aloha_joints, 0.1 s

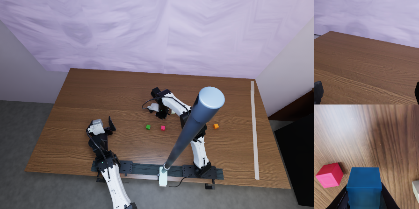R joints 34 126 98 -66 0 -38, 332 -17 70, -5 -3 -100, 95 -29 -4, 25. L joints 30 4 4 -8 14 -1, 223 336 206, 95 28 -11, 29 -95 7, 96. Camera -100 18 1009, 49 1 -87, 5 -100 2
[0.516, 0.069, 0.072, -0.131, 0.237, -0.025, 1.00, 0.600, 2.195, 1.717, -1.155, -0.004, -0.665, 0.25]

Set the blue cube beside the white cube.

[0.516, 0.069, 0.072, -0.131, 0.237, -0.025, 1.00, 0.510, 2.149, 1.715, -1.156, 0.002, -0.878, 0.00]
